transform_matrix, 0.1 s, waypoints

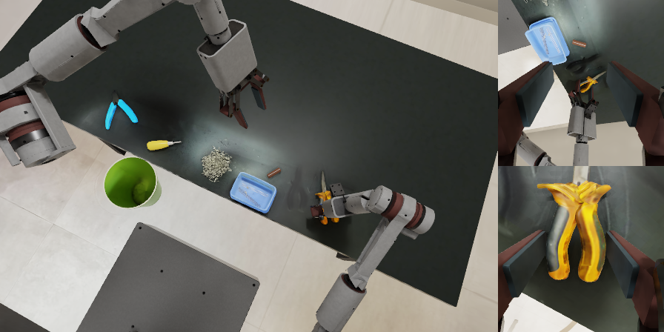R 503 -335 14, 7 6 -100, 58 -81 0, 55. L 569 -76 248, -12 -35 -93, 96 -29 -1, 50. Camera 310 -190 831, 25 12 -96, 42 -91 0
right matrix: 0.809 0.584 0.071 0.503 0.581 -0.812 0.056 -0.335 0.090 -0.004 -0.996 0.014; gripper: 0.055
left matrix: 0.270 0.956 -0.117 0.569 0.889 -0.295 -0.351 -0.076 -0.370 -0.009 -0.929 0.248; gripper: 0.050

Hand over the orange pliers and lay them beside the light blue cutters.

right matrix: 0.810 0.581 0.072 0.503 0.579 -0.814 0.057 -0.335 0.091 -0.004 -0.996 0.014; gripper: 0.014
left matrix: 0.268 0.956 -0.117 0.569 0.888 -0.293 -0.354 -0.076 -0.372 -0.009 -0.928 0.248; gripper: 0.052
